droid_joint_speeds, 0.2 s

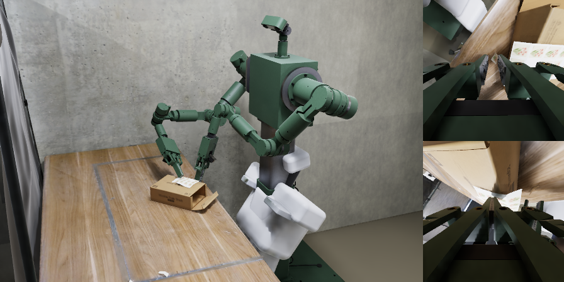R joints 141 -103 84 47 57 -88 -111, 474 -30 92, -9 88 -47, -82 -34 -47, 0. L joints -111 -125 164 -68 6 103 151, 387 -33 48, 30 0 -95, 68 70 22, 19. Camera 937 1681 897, -32 -88 -34, -94 34 0

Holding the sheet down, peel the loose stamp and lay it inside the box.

[0.00, 0.00, 0.00, 0.00, 0.00, 0.00, 0.00, 1.00, 0.01, 0.01, 0.00, 0.02, 0.01, -0.02, 0.00, 0.79]
